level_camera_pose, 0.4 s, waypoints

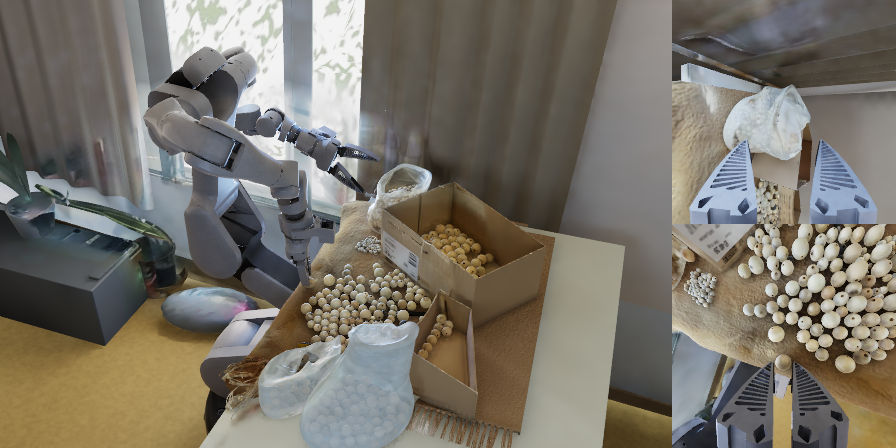R -80 1193 1487, 9 98 17, -6 17 -98, 31. L 99 1058 1807, 88 37 -30, 34 -93 -15, 119. Camera 1232, 0 56 83, 100 0 0
R480798622509598517494517402031 L525765702588537470534407485119

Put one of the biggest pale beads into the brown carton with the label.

R481802622510598517494517402031
